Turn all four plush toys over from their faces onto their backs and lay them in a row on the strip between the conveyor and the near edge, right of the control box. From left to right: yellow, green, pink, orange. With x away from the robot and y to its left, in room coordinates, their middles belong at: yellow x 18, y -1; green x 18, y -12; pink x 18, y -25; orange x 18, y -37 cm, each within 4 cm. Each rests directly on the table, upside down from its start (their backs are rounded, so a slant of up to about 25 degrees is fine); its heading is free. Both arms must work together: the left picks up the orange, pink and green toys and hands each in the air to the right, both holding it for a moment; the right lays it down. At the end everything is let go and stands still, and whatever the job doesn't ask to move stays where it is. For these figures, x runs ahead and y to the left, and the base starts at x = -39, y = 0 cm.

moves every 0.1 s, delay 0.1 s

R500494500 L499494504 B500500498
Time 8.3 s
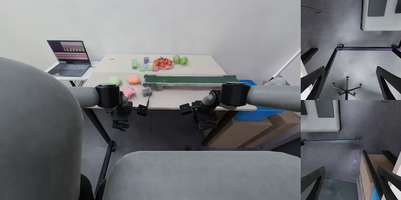C546 R560613322500600500500500600089e615526268 L470614322499600501498501400090e415526269

R500487501 L499490506
R500474501 L497477515
R499463501e496470489 L496470519
R499458502e494466487 L494458528e507474501
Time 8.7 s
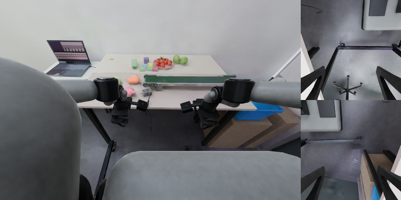C546 R560607322500600499500501600089e615522267 L469607327499600502498502400090e415523270

R501459504 L494453530499499500500e509472502
R503469504 L495454530
R501478501 L499461525
R497489498 L499476514
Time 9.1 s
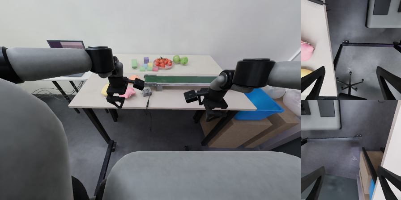C546 R560594323501600500501500600089e613513263 L466589339498600502500502400090e418515270

R498495500e494488497 L499484509
R498498499e494489498 L501495502
R500496505
R498496505 L501502497
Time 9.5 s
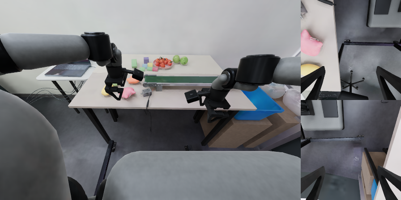C546 R560592321500600498501502600089e612509261 L466583343499600502500502400090e419513271

R500497504 L501502497
L501502497
L500501498
hold
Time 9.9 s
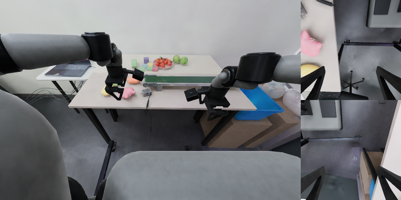C546 R560591322500600500500500600089e612509261 L466583343499600502499502400090e419513271

hold
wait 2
B505500500
B510500500
B515500500
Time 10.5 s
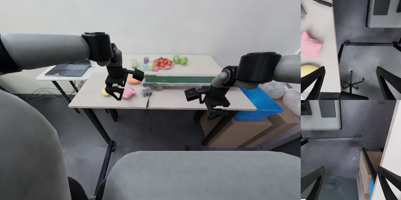C546 R560591323500600500500500600089e612509262 L467583343499600501499501400090e419513272

B518500500
B519500500
B519500500
B519500500
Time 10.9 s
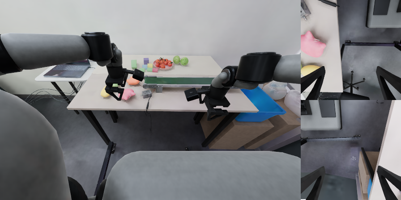C547 R560594324500600500500500600089e612512263 L467586344499600501499501400090e420516272

B519500500
B519500500
B519500500
B519500500
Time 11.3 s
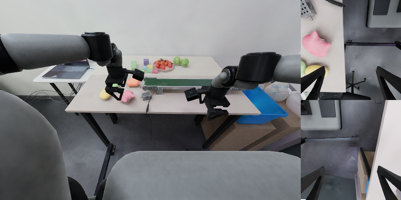C545 R561590321500600500502500600089e611508259 L468582344499600501497501400090e419512273

B519500500
B519500500
B519500500
B519500500
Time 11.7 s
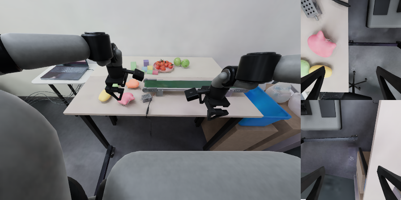C546 R558588327500600500500500600089e609506266 L464580347499600501499501400090e417510275

B519500500
B519500500
B519500500
B519500500
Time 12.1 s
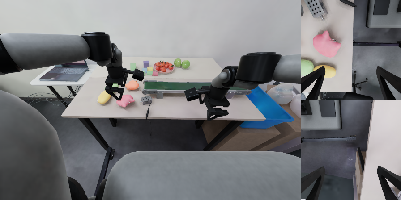C546 R561591323500600500499500600089e613509262 L467583343499600501500501400090e420513271

B519500500
B519500500
B519500500
B519500500
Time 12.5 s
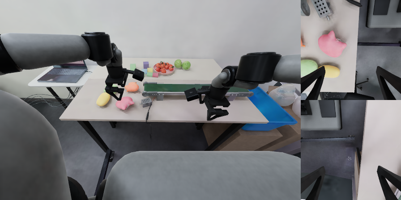C546 R560593323500600500500500600089e611511262 L466585343499600501500501400090e419515271

B519500500
B519500500
B519500500
B519500500
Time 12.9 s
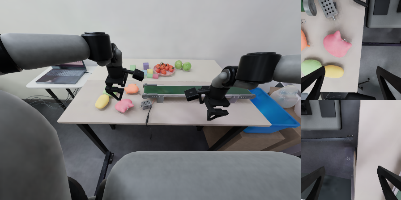C546 R561590321500600500501500600089e612508260 L467582342499600501499501400090e420512270

B519500500
B519500500
B519500500
B519500500
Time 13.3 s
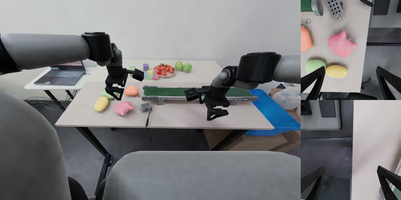C546 R557595326500600500499500600089e610513265 L464587345499600501501501400090e417517273

B519500500
B519500500
B519500500
B519500500
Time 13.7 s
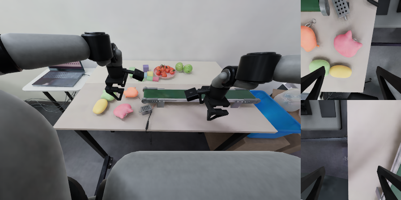C546 R561589327500600500500500600089e612507266 L467581347499600501499501400090e420511276

B519500500
B519500500
B519500500
B518500500
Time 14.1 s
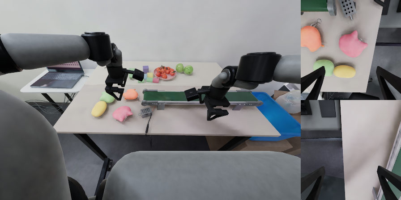C546 R562590323500600500500500600089e614508262 L468582343499600501499501400090e421512271

B518500500
B518500500
B519500500
B519500500
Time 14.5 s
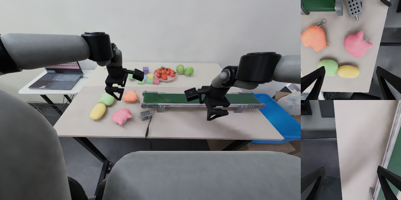C546 R558591319500600500501500600089e609509257 L465583339499600501499501400090e417513268

B519500500
B519500500
B514500500
B509500500
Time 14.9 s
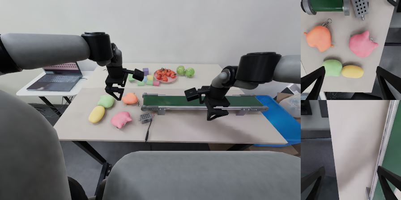C546 R559592326500600500499500600089e612510265 L466584345499600501500501400090e419514273

hold
hold
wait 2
L500505506500502499500
L499510511500505499500
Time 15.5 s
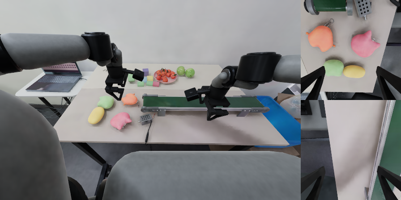C546 R560592321500600500499500600089e612510261 L466584341499600501499501400090e420514270

L497521524500510500500
L497529534500515500500
L497538543500519500500
L497544547500522500500
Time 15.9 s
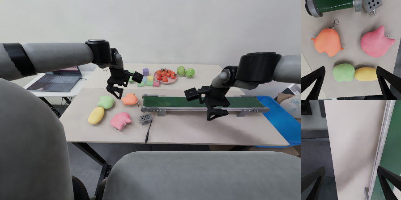C546 R560592321500600500499500600089e612510261 L465593352500600501482501402090e421520276

L499542542499520499500
L500537535499517499500
L501526525500512500500
L502518517500508500500
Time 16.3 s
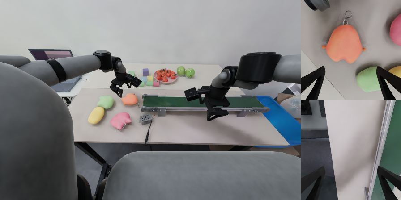C546 R560592321500600500499500600089e612510261 L463607368500600501457501410090e426532286

L503509509500504500500
L501503504
hold
L499501502
